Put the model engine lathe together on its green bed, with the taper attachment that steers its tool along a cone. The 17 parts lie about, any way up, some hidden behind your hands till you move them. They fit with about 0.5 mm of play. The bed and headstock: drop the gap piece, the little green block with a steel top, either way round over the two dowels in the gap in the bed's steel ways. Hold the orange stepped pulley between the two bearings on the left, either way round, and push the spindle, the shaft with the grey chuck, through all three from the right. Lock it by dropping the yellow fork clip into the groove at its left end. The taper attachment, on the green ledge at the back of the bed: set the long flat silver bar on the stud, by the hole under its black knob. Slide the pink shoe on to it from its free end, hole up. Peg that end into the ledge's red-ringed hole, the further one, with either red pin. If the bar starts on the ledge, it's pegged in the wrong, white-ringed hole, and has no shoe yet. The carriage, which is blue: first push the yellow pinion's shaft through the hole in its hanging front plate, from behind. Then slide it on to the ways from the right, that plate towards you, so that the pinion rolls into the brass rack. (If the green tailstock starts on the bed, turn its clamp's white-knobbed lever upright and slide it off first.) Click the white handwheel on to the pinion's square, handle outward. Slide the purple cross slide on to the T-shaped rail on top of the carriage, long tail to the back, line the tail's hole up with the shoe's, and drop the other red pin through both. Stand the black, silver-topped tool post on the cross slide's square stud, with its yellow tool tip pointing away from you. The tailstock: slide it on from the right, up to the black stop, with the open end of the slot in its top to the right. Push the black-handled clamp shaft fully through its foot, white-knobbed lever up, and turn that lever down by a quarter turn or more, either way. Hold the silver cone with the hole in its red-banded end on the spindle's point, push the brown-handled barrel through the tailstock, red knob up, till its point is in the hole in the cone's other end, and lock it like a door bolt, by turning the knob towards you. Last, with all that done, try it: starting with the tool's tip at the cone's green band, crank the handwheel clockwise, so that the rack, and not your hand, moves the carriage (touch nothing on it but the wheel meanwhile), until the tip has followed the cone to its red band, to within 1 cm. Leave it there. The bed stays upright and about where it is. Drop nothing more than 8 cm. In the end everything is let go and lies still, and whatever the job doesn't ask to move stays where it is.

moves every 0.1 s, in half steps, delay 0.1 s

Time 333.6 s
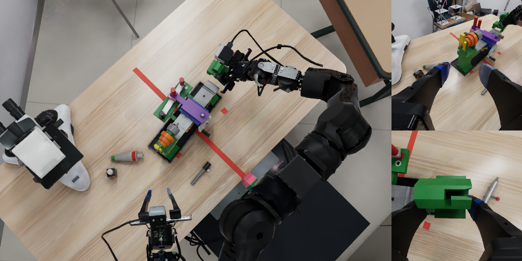C576 R516823383446577534555502584046e593768347 L470796286492525597600500508044e505748209

R500498484500508500490
R500496484500508500490
R498496483500506503490
R497498488
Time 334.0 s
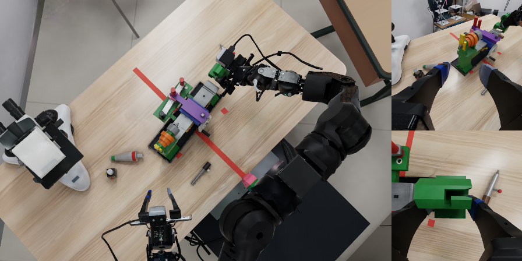C576 R517823380448577537560502580046e594769345 L470796286492525597600500508044e505748209

R498500493
hold
R496496502
R496496502
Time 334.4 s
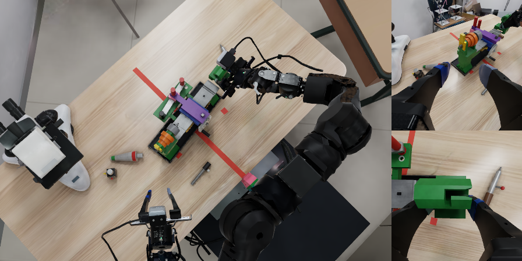C576 R517823379448577537560503580046e594769345 L470796286492525597600500508044e505748209

R496498502
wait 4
R498498499
R494498498
R493496497
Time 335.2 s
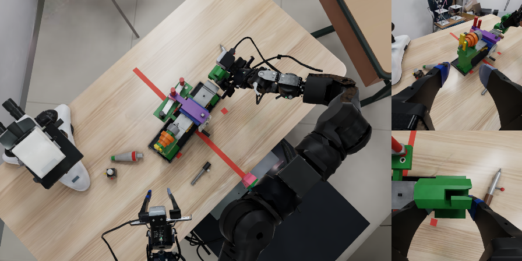C576 R516823379448577537560502580046e594770345 L470796286492525597600500508044e505748209

R492496494
R494496495
R494496495
R493498492
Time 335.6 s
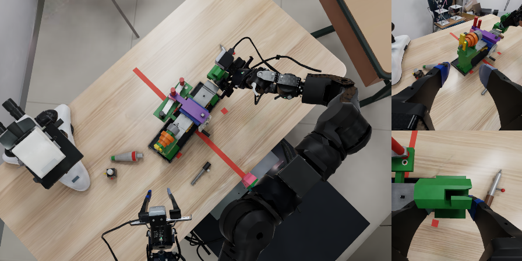C576 R515822379448577538561502579046e593770345 L470796286492525597600500508044e505748209

R493500492
R493500489
R495500493
R497502495
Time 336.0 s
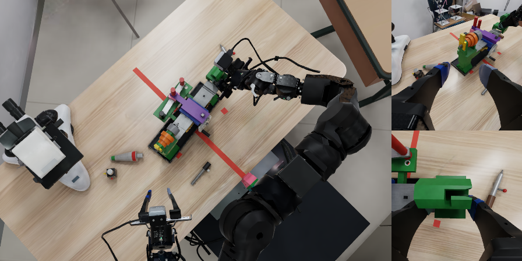C576 R515822378448576538561502579046e593770344 L470796286492525597600500508044e505748209

R497504495
R497504495
R497504495
R495502491
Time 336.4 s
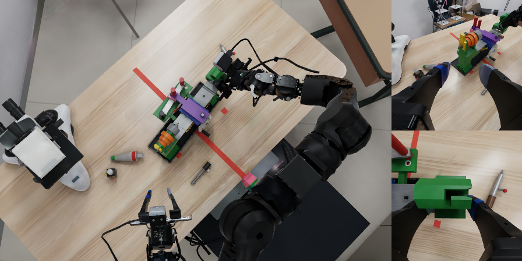C576 R514822378448576538561502579046e593770344 L470796286492525597600500508044e505748209

R492500488
R493502489
R493500489
R495500491
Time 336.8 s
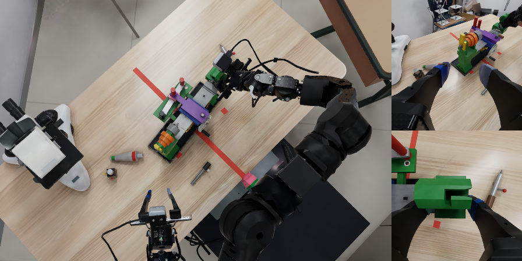C576 R514822378449576539561501579046e592771344 L470796286492525597600500508044e505748209

R495500491
R495500491
R495500491
R495500491
R495500491
R496500492
R496500492
R496500492
R496500492
R496500492
R495500493
R495500493
R497500495
R497500495
R497500495
R497500495
R497500495
R497500495
R501502496
R506502499
R506502502
R507502503496500502490
R507502503
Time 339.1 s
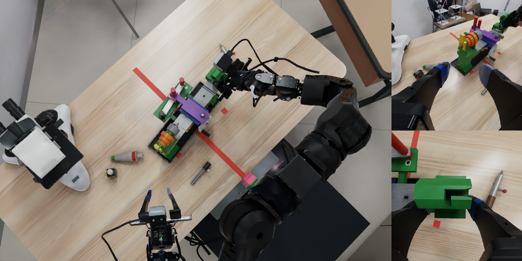C576 R514822378447576538560502580046e593770344 L470796286492525597600500508044e505748209

R506502502
R507500511
R505500509
R505500509
R505500509
R507502508
R505502507
R505502507
R505502507
R505502507
R506502505
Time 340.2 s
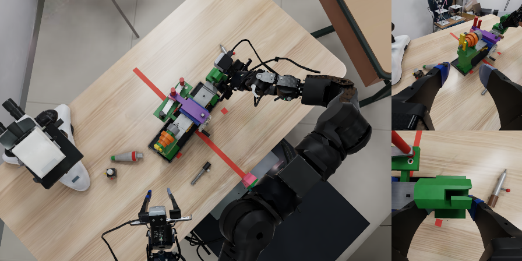C576 R514823377446576536560504580046e593770344 L470796286492525597600500508044e505748209

R505500504
R503502503
R502500504
R503500503
hold
R498500499503500497490
R495500496504502495490
R491500492
R484496487
R481494485
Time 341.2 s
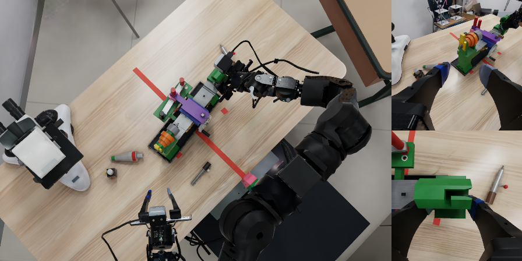C576 R515824377451578539562500578046e592771344 L470796286492525597600500508044e505748209

R478494482
R476494478499496504490
R473492473498494506490
R473492473497492507490
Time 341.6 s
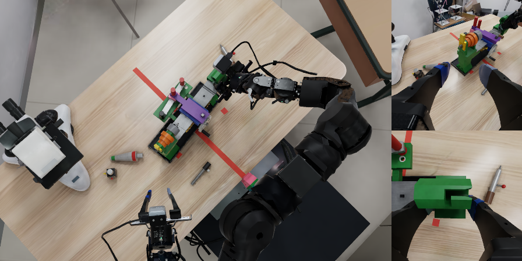C576 R515824377453578542564498577046e592771344 L470796286492525597600500508044e505748209

R474492474497492507490e493510489
R474492474495492506490
R474492474495492506490
R474494474495492506490
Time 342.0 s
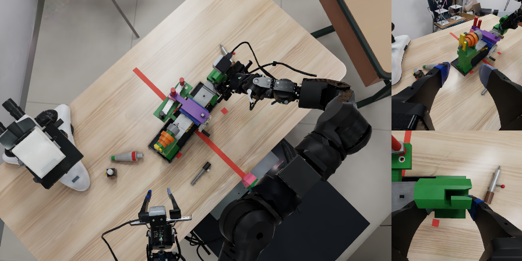C576 R515824377453577542564497577046e592772343 L470796286492525597600500508044e505748209

R474494474494492508490
R476494476495492506490
R476494476495492506490
R476494476495492506490
R474494474495492506490
R476494476495492506490
R476494476495492506490
R476494476495492506490
R479494481494492508490
R486494486494492508490
R489492491494492508490
R492494494497494507490
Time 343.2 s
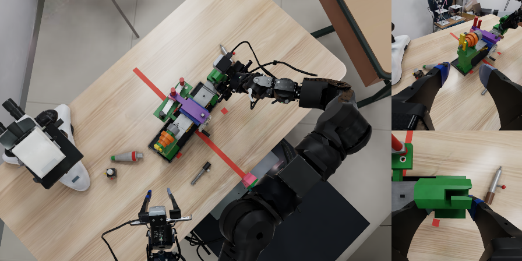C576 R515824377451577540562499578046e592772343 L470796286492525597600500508044e505748209

R494494498498494506490
R497494500496496505490
R502496504
R502496507
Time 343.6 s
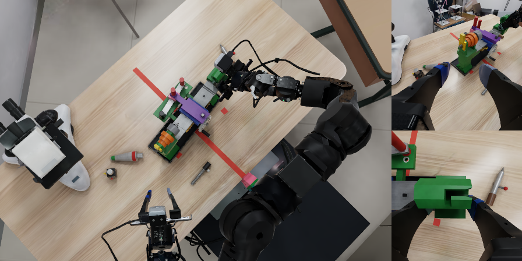C576 R515823377448577537561502580046e593771343 L470796286492525597600500508044e505748209

R502498507
R502498504
R502500504
R502498504
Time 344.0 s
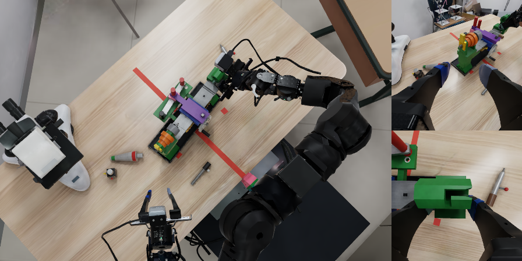C576 R515823377447577536560503580046e593771343 L470796286492525597600500508044e505748209

R502498504
R501498506
R501498506
R502500504
R502500504
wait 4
R499498502503500500490
R497496500
hold
R497498500
R497498497503502500490
R497498497
R493500492
R495504493
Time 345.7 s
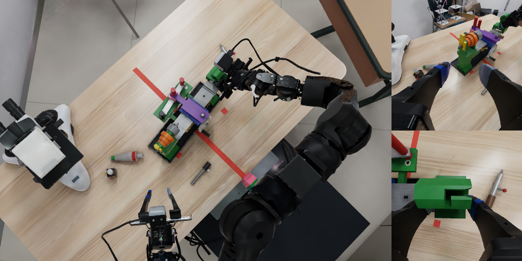C576 R515822378448576538561502579046e593771343 L470796286492525597600500508044e505748209

R497504495
R497506495
R498506493
R495502491
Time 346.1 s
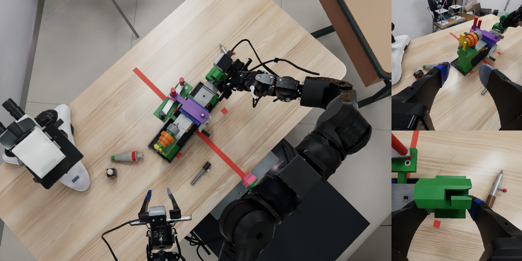C576 R514822378448576539561501579046e593771343 L470796286492525597600500508044e505748209

R493500489
R493500489
R493500489
R493500489
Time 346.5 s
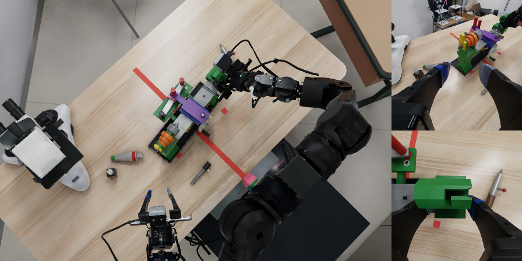C576 R514823378449576540562501579046e592771343 L470796286492525597600500508044e505748209

R493500489
R495500491
R495500491
R495500491
R495500491
R495500491
R496500492
R495500493
R495500493
R495500493
R495500493
R495500493
R495500493
R495500493
R499500494
R503502497497496500490
R504502501
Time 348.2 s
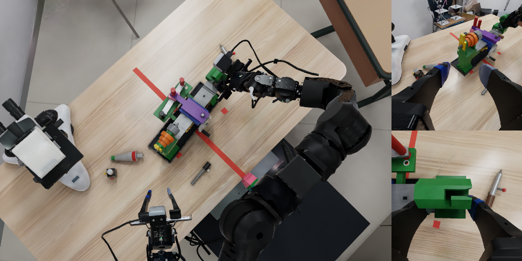C576 R514822378449576540561500579046e593771343 L470796286492525597600500508044e505748209

R506502502
R507502503496500502490
R507502503
R508502506
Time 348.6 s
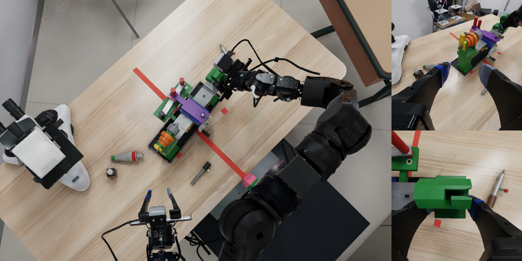C576 R514823376446576536559504581046e593771343 L470796286492525597600500508044e505748209

R510502513
R510502513
R510500513
R510502513
R511502512
R510502510
R508502509
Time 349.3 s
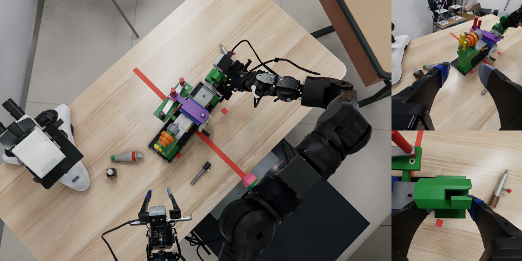C576 R514823376446576536559504581046e593771343 L470796286492525597600500508044e505748209

R507500508
R507500508
R507500508
R505500507
R505500507
R505502507
R503502505
R502500504
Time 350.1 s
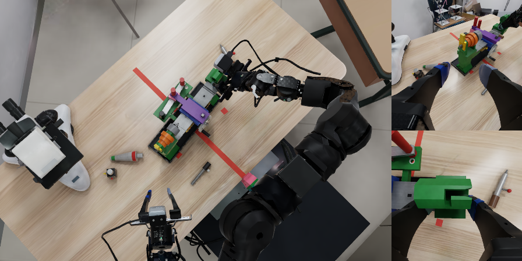C576 R514823377446576536559504580046e593771343 L470796286492525597600500508044e505748209

hold
R497500497
R497500497
R497500497
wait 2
R497500497
R494500495
R492500494501500498490
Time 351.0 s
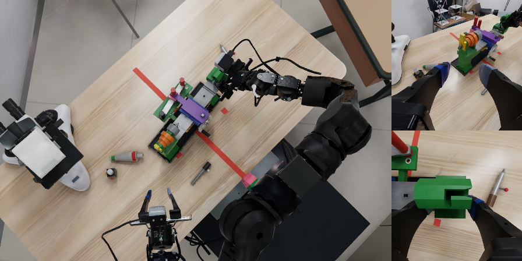C576 R515823377447576537560503580046e593771343 L470796286492525597600500508044e505748209

R493500492
R492498491
R490500490
R492500491
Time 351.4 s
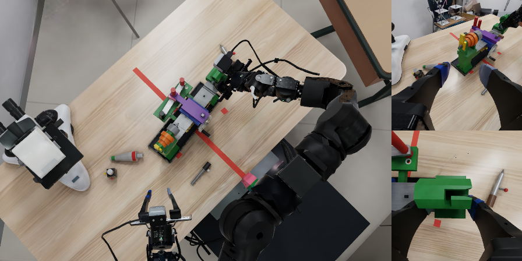C576 R515823377448576539561501579046e593771343 L470796286492525597600500508044e505748209

R493500489
R493500489
R492500491
R493500489
R493500492
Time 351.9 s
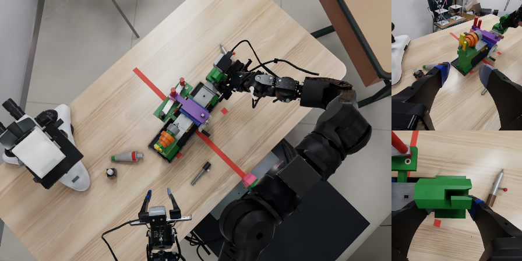C576 R515823377449577539561501579046e593771343 L470796286492525597600500508044e505748209

R493500492
R493500492
R493500492
R492500491
R492500491
R492500491
R492500491
R493500489
R494502488
R494502488
R492502488
R488500486
R487500484
R488500483
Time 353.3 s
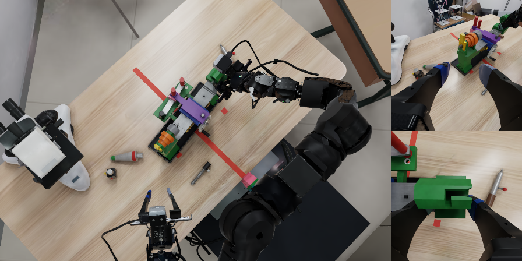C576 R515823377450577540562500579046e592771343 L470796286492525597600500508044e505748209

R488502483
R488502483495498503490
R488502483495496503490
R488502483495496503490
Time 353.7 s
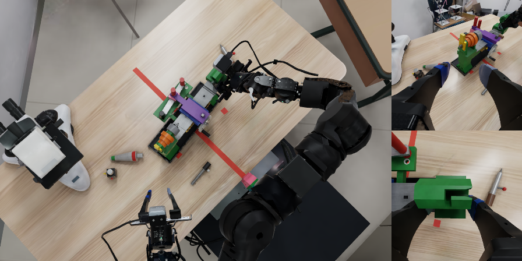C576 R515823377450577540562500578046e592772343 L470796286492525597600500508044e505748209

R488500483495496503490
R488500483495496503490
R488502483495496503490
R488502483495496503490
R487500484495496503490
R487500484495496503490
R488502483495496503490
R488502483495496503490
R491502485495496503490
R493500487495496503490
R494500488495496503490
R496500489
R498500490
R498500490
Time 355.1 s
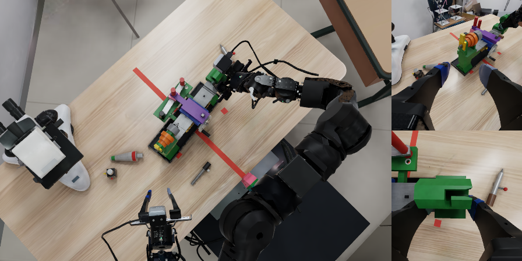C576 R514823377449576539561501579046e593771343 L470796286492525597600500508044e505748209

R499500492
R499500492
R499500492
hold
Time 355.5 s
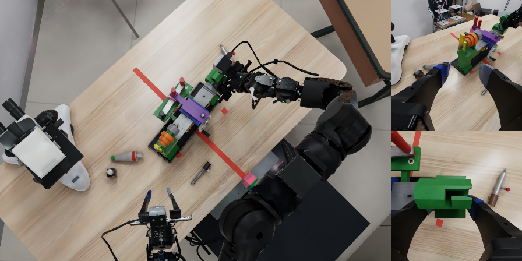C576 R514823376448576538561502579046e593772343 L470796286492525597600500508044e505748209

hold
R498500496
R494502495500500497490
R492502491
R487502487
R492500494
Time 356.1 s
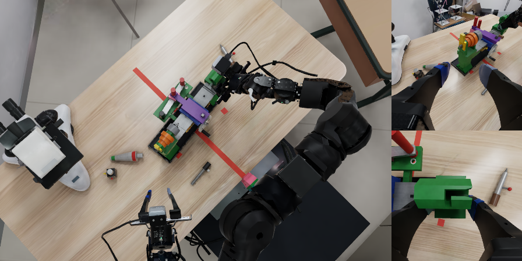C576 R513823375448577538561502579046e592772343 L470796286492525597600500508044e505748209

R493502492
R493502492
R493502492
R497502497
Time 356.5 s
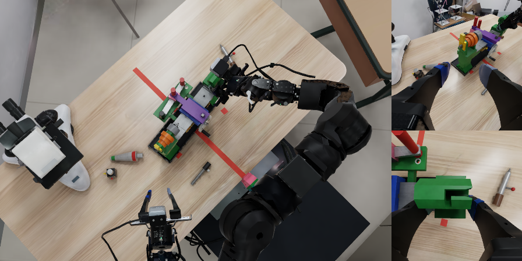C576 R512823373448577538561502579046e591773342 L470796286492525597600500508044e505748209

Re499506492
Re499506492
hold
hold
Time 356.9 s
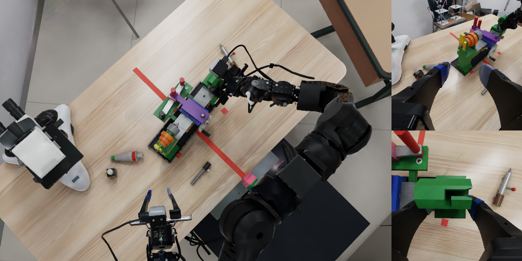C576 R512823373449577538561501579046e591773342 L470796286492525597600500508044e505748209

hold
R500500500500500500514
R500498503500500500512
R502498504501502498508
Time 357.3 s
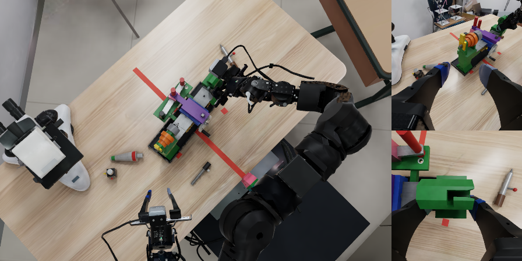C576 R511823372448577537560502580057e590773341 L470796286492525597600500508044e505748209

R503500505
R498498499
R495494493504504498500
R490494487
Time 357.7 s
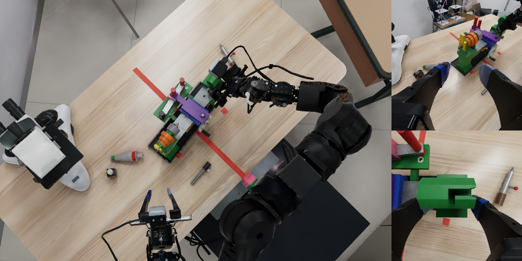C576 R511823372450578538562501579057e590774341 L470796286492525597600500508044e505748209

R485494483
R484496485e489514481
R486496486e488516480
R487498484
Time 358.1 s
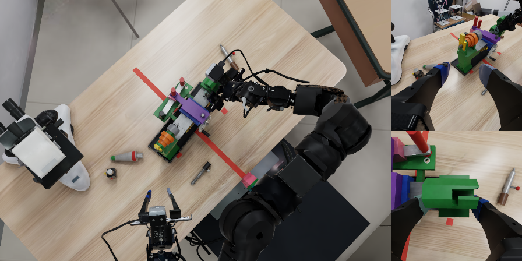C576 R509822369450577539562500579057e588775340 L470796286492525597600500508044e505748209

R490500487
R493500492
R492498491
R492500491e492512481
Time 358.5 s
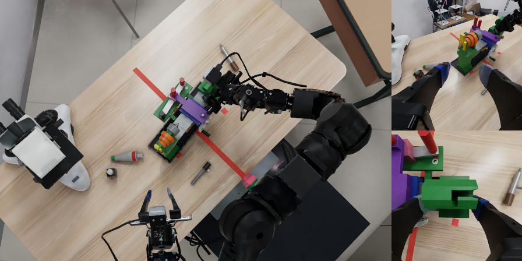C576 R507822367450577539562501579057e586777337 L470796286492525597600500508044e505748209

R493500489e492512478
R496500492
R497500495
R497500495
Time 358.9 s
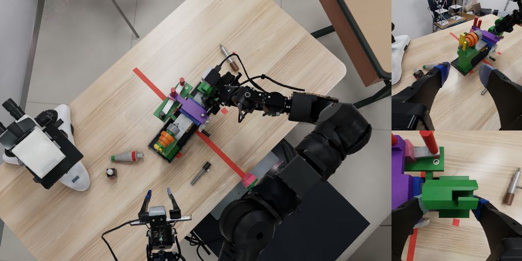C576 R506822366451577540563499578057e585778335 L470796286492525597600500508044e505748209

R497500495
R497500495
R497500495
R497500495
R497500495
R497500495
R498500496
R498500496
R498500496
R498500496
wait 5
R500500500500500500518
R502500501500500500518
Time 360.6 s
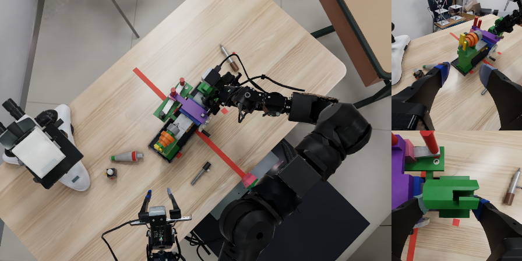C576 R506822365450577539562500579066e585778335 L470796286492525597600500508044e505748209

R505500507501502498509
R510502513
R518484507504504498500
R530468498504504498500
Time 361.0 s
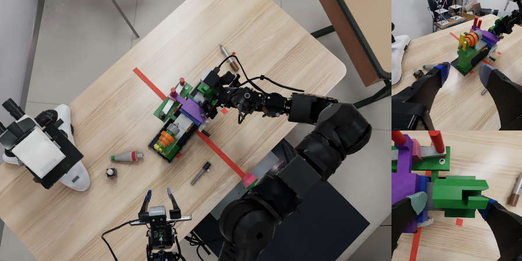C576 R506821364449577538561501579075e586778334 L470796286492525597600500508044e505748209

R539458496504504498475e534500486
R546456501505504497475e538500482
R553474489506502499486
R560496474505496497500
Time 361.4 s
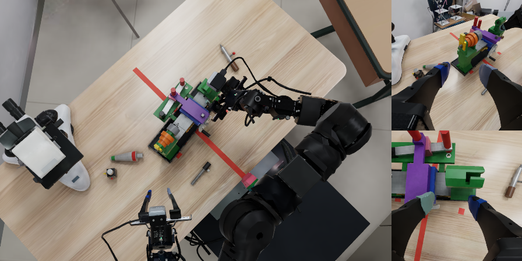C576 R510814358448578535559503581051e591778332 L470796286492525597600500508044e505748209

R553510479505498491500
R533512485506488489500e526498480
R519514482506474489500e519496489
R516520477504472488500
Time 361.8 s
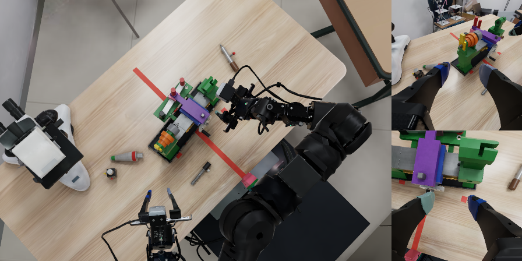C576 R516816348446579527546501589051e598777329 L470796286492525597600500508044e505748209

R512520479506470489500
R508522478506468489500
R507522482507468488500
R504524485508470486500
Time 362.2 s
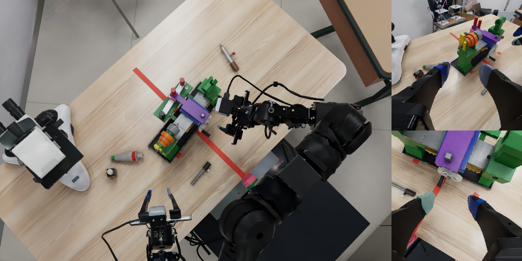C576 R516819339444582512521500598051e599776330 L470796286492525597600500508044e505748209

R503526487508470486500
R502526488508470486500
R502526488509470489500
R499526489509468489500
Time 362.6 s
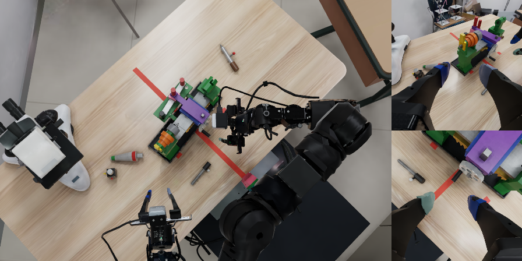C576 R515823330448586498494498600051e596776333 L470796286492525597600500508044e505748209

R496528489510468488500
R492526491510470488500
R492526491509470489500
R492528491512470489500
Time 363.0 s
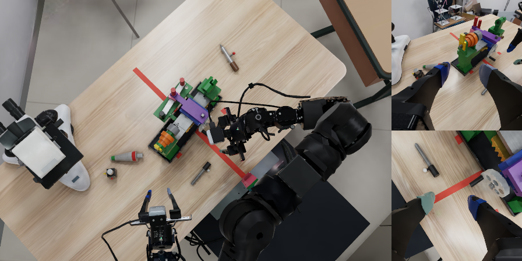C576 R514827322456589486467499594051e590777335 L470796286492525597600500508044e505748209

R491530492512470489500
R488530493512470489500
R485530496513470487500
R487530497513472487500
